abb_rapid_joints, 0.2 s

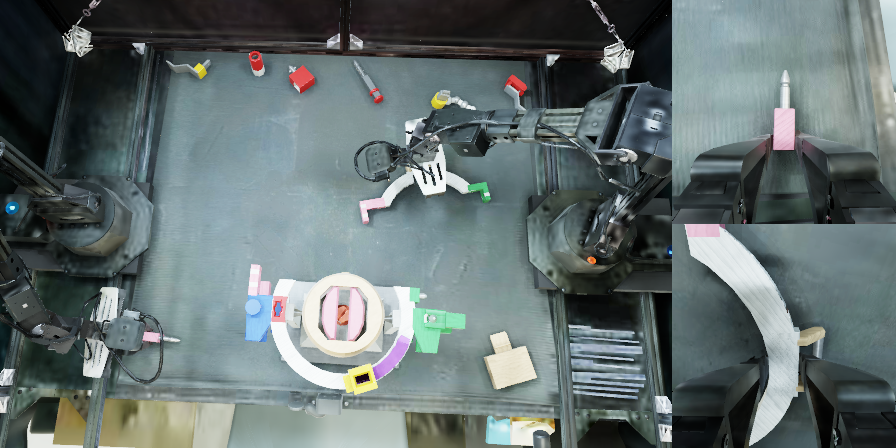R joints -24 11 32 1 47 -36, 134 -165 20, 0 0 -100, 98 21 0, 22. L joints -85 -5 60 48 41 -121, -209 351 19, -3 -49 -87, -100 6 0, 15. Camera -254 -10 1008, 27 1 -96, 4 -100 0
T_ROB_R: MoveAbsJ [-24.1,10.7,31.5,1.0,46.9,-35.8], vmax, fine, tool0;
T_ROB_R: g_MoveTo 21.6;
T_ROB_L: MoveAbsJ [-85.4,-4.6,59.7,48.5,40.7,-121.5], vmax, fine, tool0;
T_ROB_L: g_MoveTo 15.4;

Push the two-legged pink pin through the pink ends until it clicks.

T_ROB_R: MoveAbsJ [-23.4,6.1,28.6,0.9,54.5,-34.9], vmax, fine, tool0;
T_ROB_R: g_MoveTo 0.0;
T_ROB_L: MoveAbsJ [-88.6,-10.7,58.2,42.1,47.9,-116.0], vmax, fine, tool0;
T_ROB_L: g_MoveTo 0.0;
